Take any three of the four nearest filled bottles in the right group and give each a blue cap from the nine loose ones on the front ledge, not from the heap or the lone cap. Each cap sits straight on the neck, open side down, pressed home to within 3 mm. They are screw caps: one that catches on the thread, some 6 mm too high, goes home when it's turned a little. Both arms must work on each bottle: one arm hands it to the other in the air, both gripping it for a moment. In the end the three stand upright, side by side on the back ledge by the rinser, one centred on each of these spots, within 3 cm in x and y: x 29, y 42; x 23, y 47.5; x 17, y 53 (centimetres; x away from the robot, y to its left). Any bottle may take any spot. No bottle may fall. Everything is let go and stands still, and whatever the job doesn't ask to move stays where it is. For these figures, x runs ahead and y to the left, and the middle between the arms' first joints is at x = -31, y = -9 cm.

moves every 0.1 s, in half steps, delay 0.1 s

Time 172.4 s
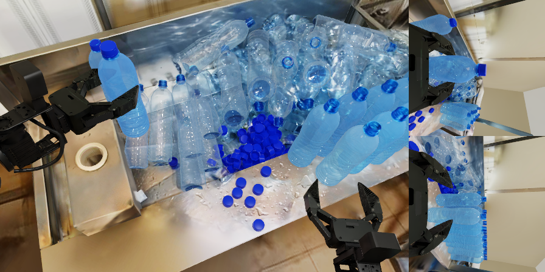C560 R576655318509509599600500491095e600614183 L456620361562519576578497437073e373627242

R508524498496504499500 L474478512505494497490
R508524498496506499500 L472480513505492497490
R508526498496506499500 L471480515503492497490
R506526499496504499500 L473478515504492499490
R508524498496504499500 L471478515506492499490
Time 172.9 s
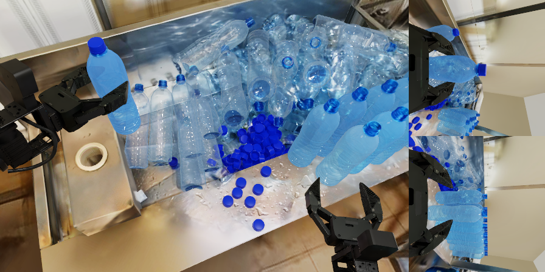C560 R579657319514508599599501486095e599615184 L450619364557519580581497442073e373628241

R508524498496504499500 L472480513506492499490
R506524499496504499500 L472480513503492497490
R506524499496504501500 L473478515503492497490
R506524499496504501500 L473478517506492499490
R508526498496506499500 L473478517506492499490
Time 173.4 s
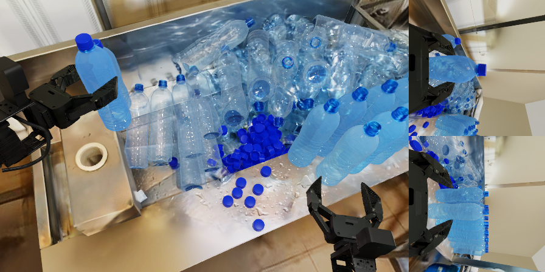C560 R581658320517508598599501483095e598617185 L443620367552519583585497448073e373628240

R508526498494506499500 L473476517505494497490
R506524499494504499500 L473476517505494497490
R508522498496504501500 L474474519506492499490e508508506
R508522498496506501500 L474474519506492499490e508508508
R508524498496506499500 L474472519506492499490
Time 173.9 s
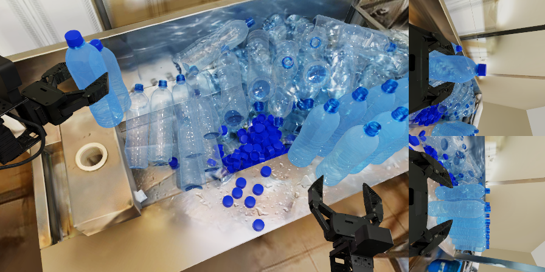C560 R583660321522509597598501478095e597618186 L436620370547519586588497453073e374629240

R506526499496504499500 L474474519506494499490
R508526498496504499500 L474476519506494499490
R508524498496504501500 L476474520506494499490
R506522499496504501500 L476470522506494499490
R508524498496506499500 L475470524506494499490
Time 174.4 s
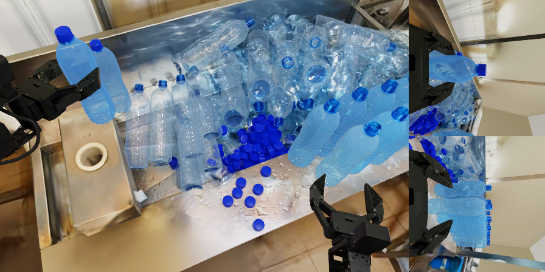C560 R586661322526508596597501474095e596620188 L430621374542520589591497458073e374629241

R508524498496506499500 L474470522506496499490
R506524499496504499500 L476472522506496499490
R506524499496504499500 L476470522508494498490
R506524499496504501500 L478470522508494498490
R501520498 L481472523506496499490
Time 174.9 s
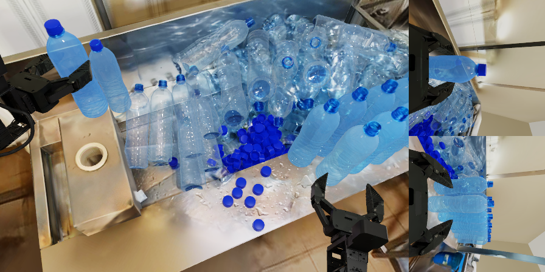C560 R588663323530508595595501470095e594622189 L423620379537519591593497463073e374629243

R501518494 L483474524
R499518494 L484472526506498499490
R499520494 L483472524506498499490
R499518494 L483472524506498499490
R499518494 L484470526506498499490e507500519
